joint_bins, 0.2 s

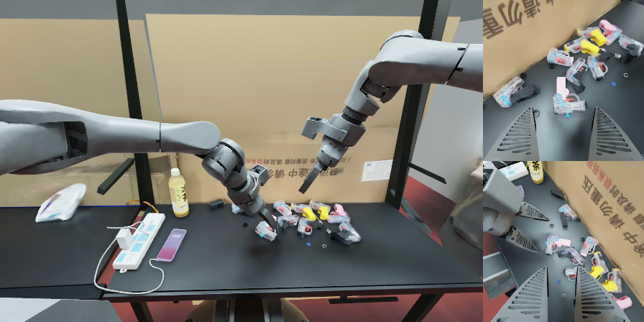R joints 20 -59 -94 -106 58 -72 44, 286 -182 234, 16 28 -95, 86 -51 0, 51. L joints -3 37 100 -107 -118 43 39, 281 -42 94, 36 -32 -87, -67 -74 -1, 108. Base. Camera -243 26 589, 89 0 -46, 1 -100 1

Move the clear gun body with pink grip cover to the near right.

128 128 128 128 128 128 128 107 131 125 128 129 128 123 132 230 128 128 128
